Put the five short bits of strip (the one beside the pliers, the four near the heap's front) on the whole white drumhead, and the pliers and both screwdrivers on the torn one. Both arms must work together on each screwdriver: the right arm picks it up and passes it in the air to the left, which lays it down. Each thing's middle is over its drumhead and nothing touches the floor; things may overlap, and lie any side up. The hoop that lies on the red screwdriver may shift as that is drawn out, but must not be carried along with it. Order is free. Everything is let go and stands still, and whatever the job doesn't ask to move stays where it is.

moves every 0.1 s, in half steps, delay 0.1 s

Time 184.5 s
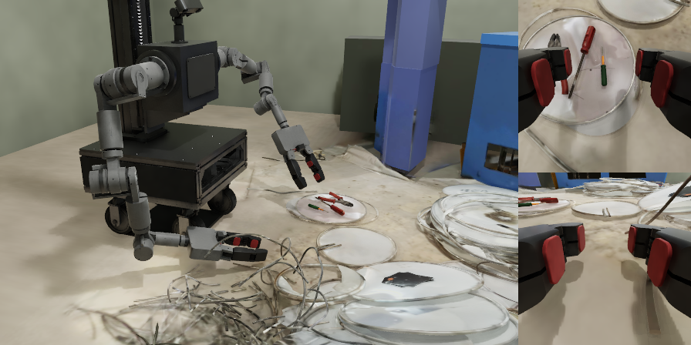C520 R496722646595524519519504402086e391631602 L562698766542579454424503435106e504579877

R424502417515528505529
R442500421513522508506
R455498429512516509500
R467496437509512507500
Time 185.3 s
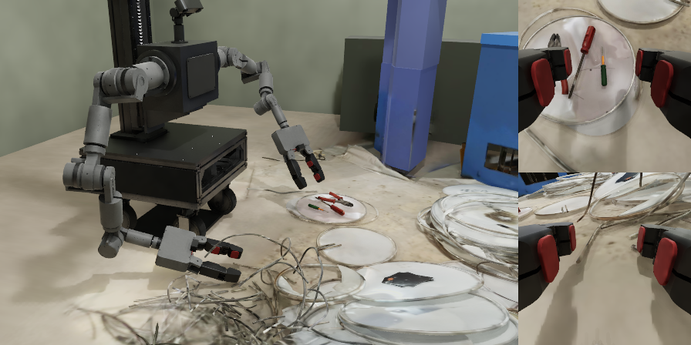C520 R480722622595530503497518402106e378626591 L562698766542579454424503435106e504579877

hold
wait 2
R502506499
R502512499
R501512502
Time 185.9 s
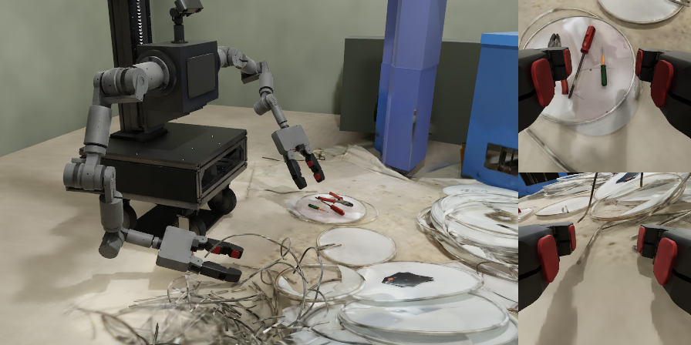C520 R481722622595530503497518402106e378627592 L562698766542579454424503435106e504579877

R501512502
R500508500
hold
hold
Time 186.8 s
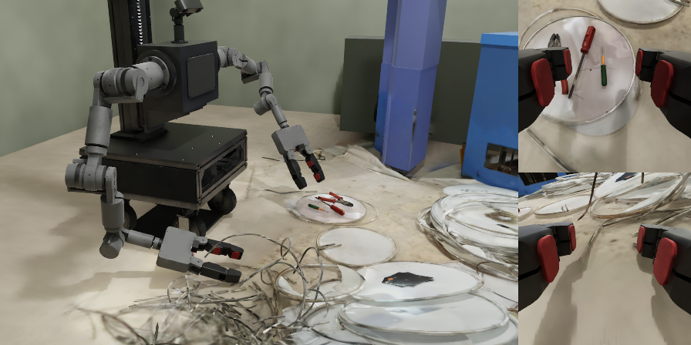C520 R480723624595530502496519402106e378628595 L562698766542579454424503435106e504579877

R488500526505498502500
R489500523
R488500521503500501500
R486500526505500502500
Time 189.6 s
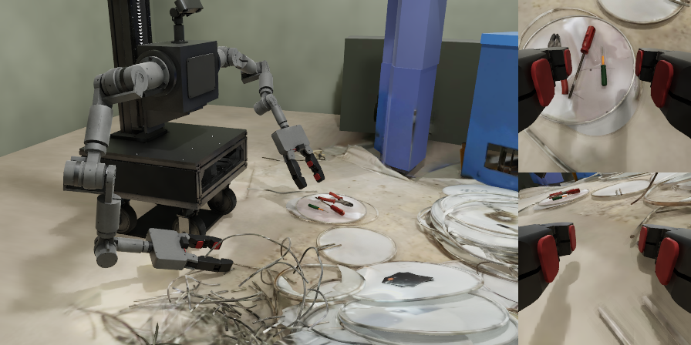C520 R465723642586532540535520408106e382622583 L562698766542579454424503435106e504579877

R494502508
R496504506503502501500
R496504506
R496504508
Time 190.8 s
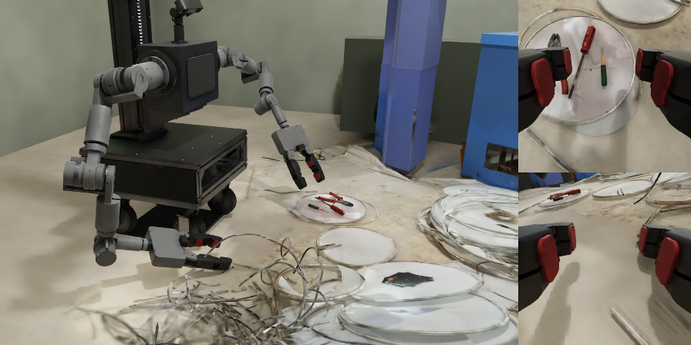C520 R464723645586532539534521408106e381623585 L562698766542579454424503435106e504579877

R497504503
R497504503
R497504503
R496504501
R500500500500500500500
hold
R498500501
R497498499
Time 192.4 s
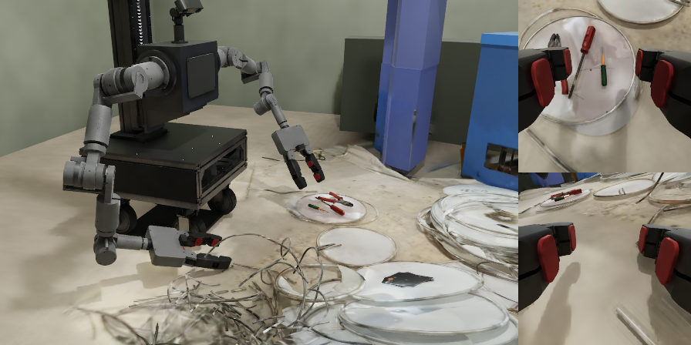C520 R463723647586533539533522408106e381623585 L562698766542579454424503435106e504579877

R515494482492496488500
R525504463483492483500
R523510464482492485500
R522512471485494486500
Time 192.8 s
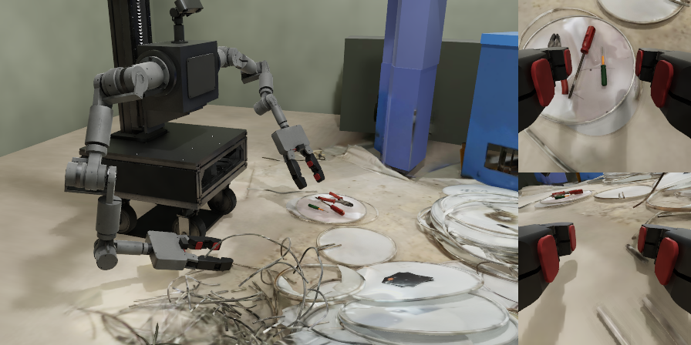C520 R467724641587529540539511408106e382626589 L562698766542579454424503435106e504579877

R520514472488494490500
R517514477488494491500
R508510487492496494500
R500506500
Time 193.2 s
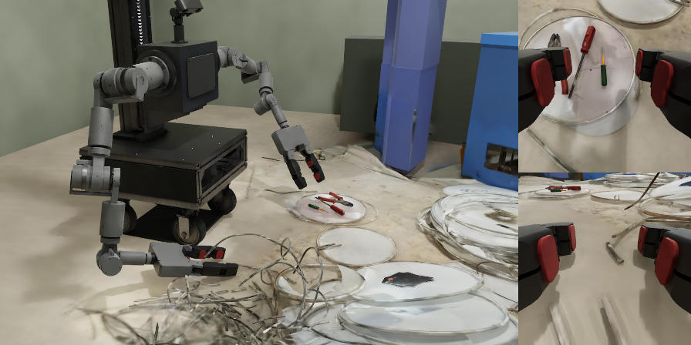C520 R470727635587527541542501409106e381630598 L562698766542579454424503435106e504579877

R499506503498500501500
R501504502e507494483
R500502500498500501460
R501502496498500501460
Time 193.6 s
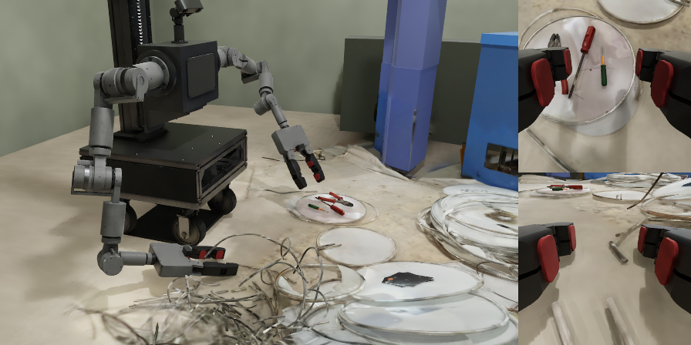C520 R470728636587528541542501409060e381630600 L562698766542579454424503435106e504579877

R499502498498500501460
R499504498500500500460
R499504498500500500495e491502510
R500502500498500501490e497498497
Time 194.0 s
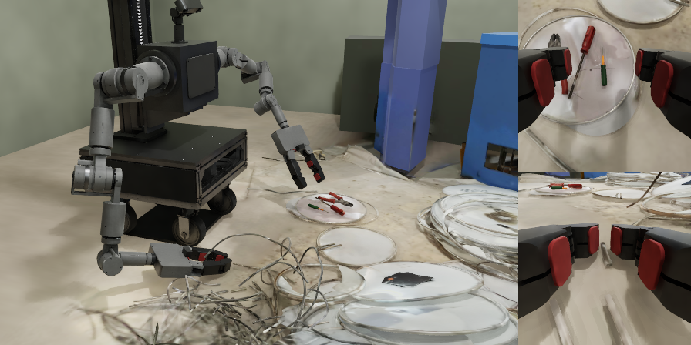C520 R470729636587528541542502409003e381630599 L562698766542579454424503435106e504579877

R498504501
R497504499
R500502500
R498502501e505496490
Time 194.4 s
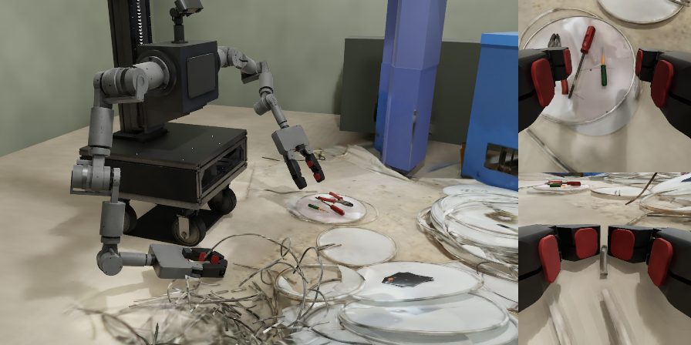C520 R469729635586529541542502409002e381630600 L562698766542579454424503435106e504579877

R498504501498500501499e507496485
R499506498e499494485
R498504501
R499502498e495496493
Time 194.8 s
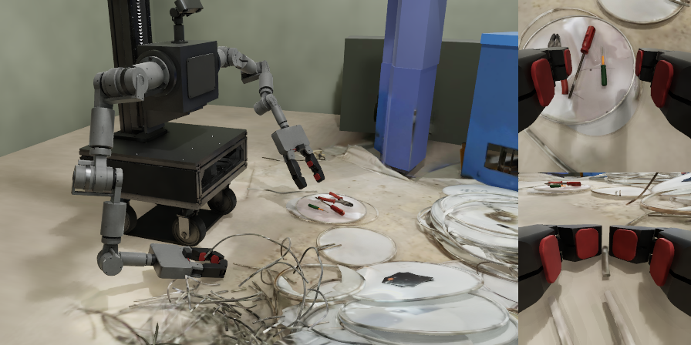C520 R469729636587529541542502409002e382631600 L562698766542579454424503435106e504579877

Re497496491
Re497494491
R499498498e499490479
R500494500e501486468
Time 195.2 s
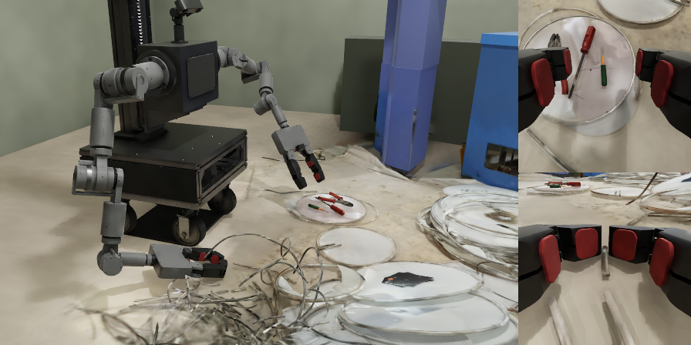C520 R469729636587529541542502409002e382630599 L562698766542579454424503435106e504579877

R503488503e499486473
R506484504501498497499e500490481
R505480513502498495499
R509476514502500493499
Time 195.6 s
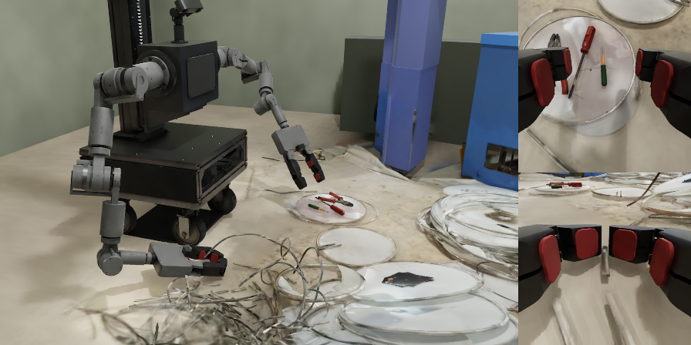C520 R469728636586529541543502410002e382629595 L562698766542579454424503435106e504579877

R511476517
R509476520501500496499e505492483
R507484513
hold
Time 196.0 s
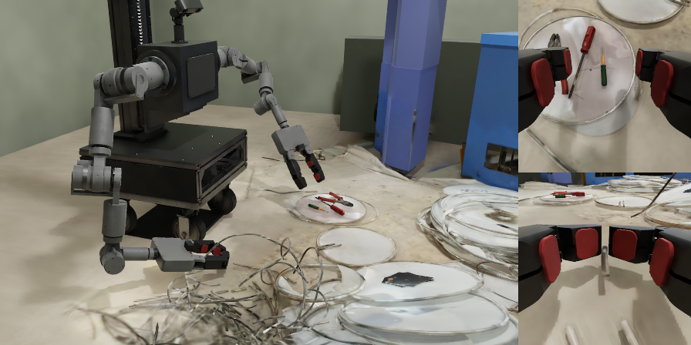C520 R471723641587525542543503410002e383628594 L562698766542579454424503435106e504579877

hold
hold
hold
R529500517499504498499
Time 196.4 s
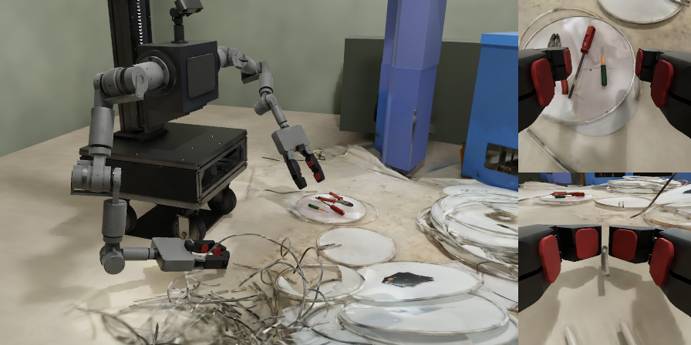C520 R471723641587525542543502410002e384628595 L562698766542579454424503435106e504579877

R556498533501508496499
R576498545501508496499
R587498554
R593498552
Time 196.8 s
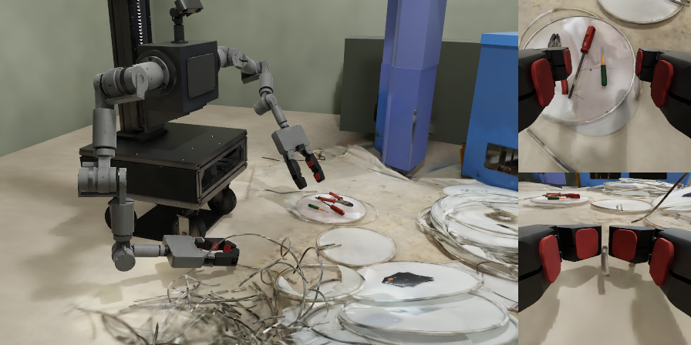C520 R486723649590523538539500408002e389630599 L562698766542579454424503435106e504579877

R593498552
R593498547
R595498547
R595498547
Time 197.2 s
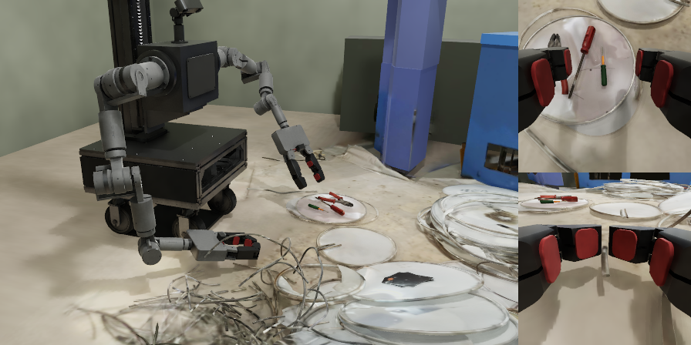C520 R506723660590523538539500408002e400630603 L562698766542579454424503435106e504579877

R596496544501498502499
R595490540498496507499
R598484537495494510499
R601478526493498515499
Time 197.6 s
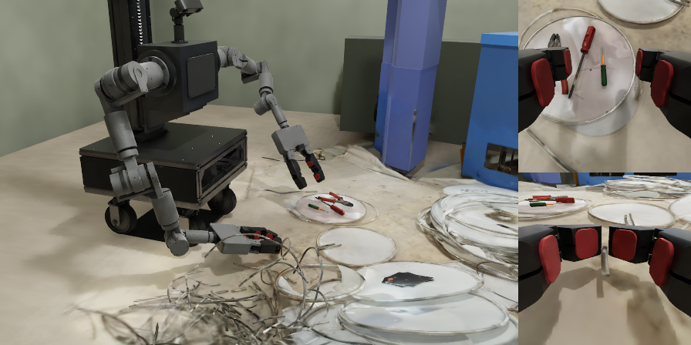C520 R526721670587528540542502409002e412627604 L562698766542579454424503435106e504579877

R603476510490502520499
R602478495488504526499
R602476489487506528499
R598486482490508525499e561458497
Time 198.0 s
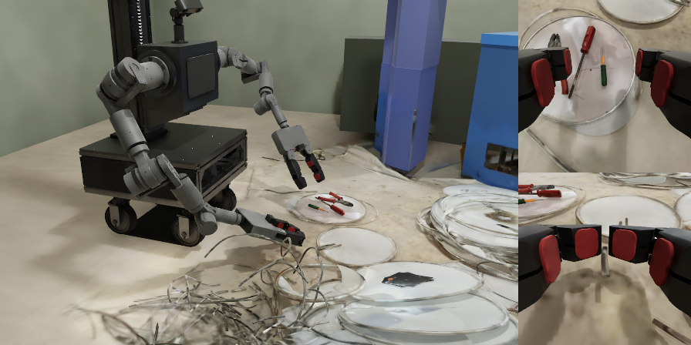C520 R549717669582547533538499408002e426618597 L562698766542579454424503435106e504579877

R593494480494508519499e566464523
R591500476497508514499
R591504474498508511499
R576508481497506510499
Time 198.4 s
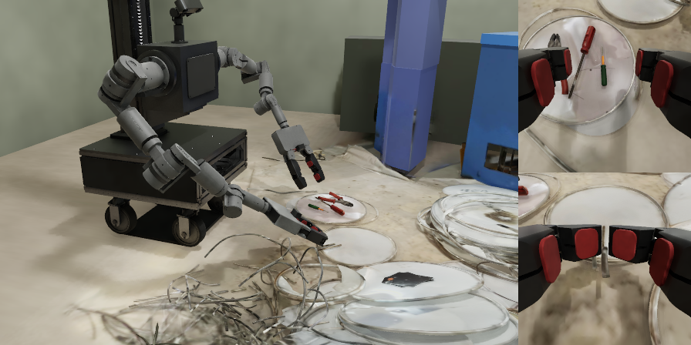C520 R569717662578557526531501405002e438610603 L562698766542579454424503435106e504579877

R553514494496504508499
R533508499
R525514504
R525526506496498501499
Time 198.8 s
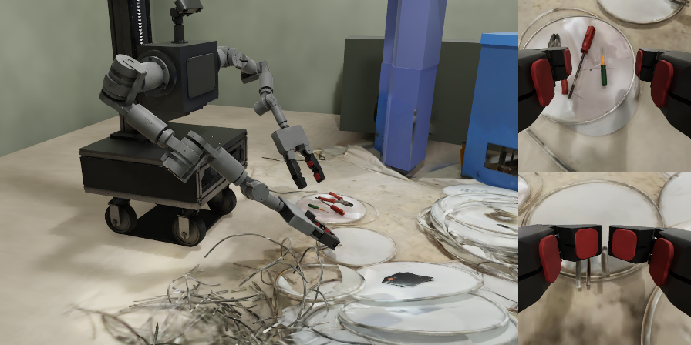C520 R577720660576560523528502404002e448604616 L562698766542579454424503435106e504579877

R518516508e515496584
R511500513e507498542
R505496507
hold
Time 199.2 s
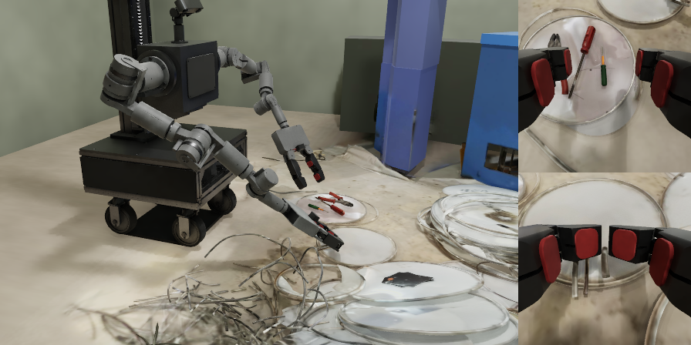C520 R580722663576561523529500404002e451603627 L562698766542579454424503435106e504579877

hold
hold
hold
R500502500
R500506500
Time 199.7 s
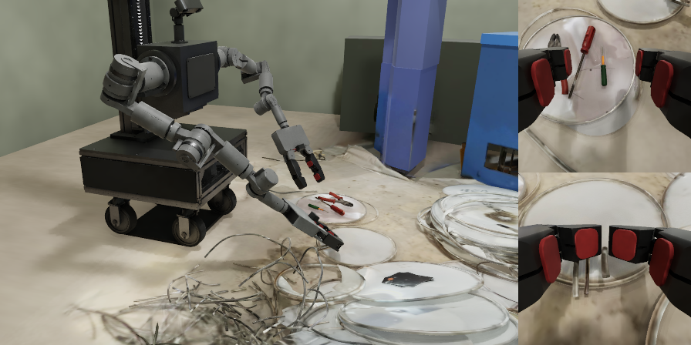C520 R580722662576561523529500404002e451603628 L562698766542579454424503435106e504579877

R500504500500500500539
R499500503500498500539
R498494501500500500536
R500488500
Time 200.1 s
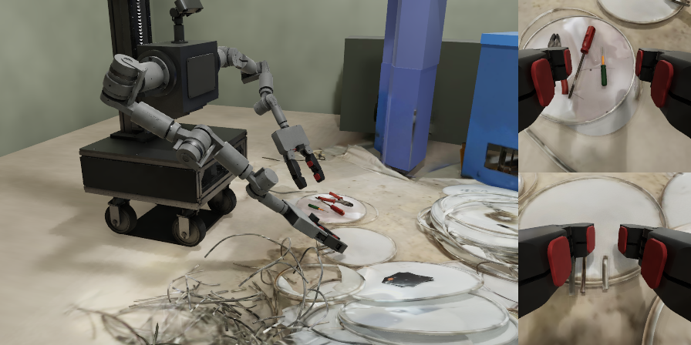C520 R579722663576561524530500405040e450604624 L562698766542579454424503435106e504579877

R473472495503498497500
R447460487504496494510
R429458502507494489507e394566347
R439456501504496488500e396566380
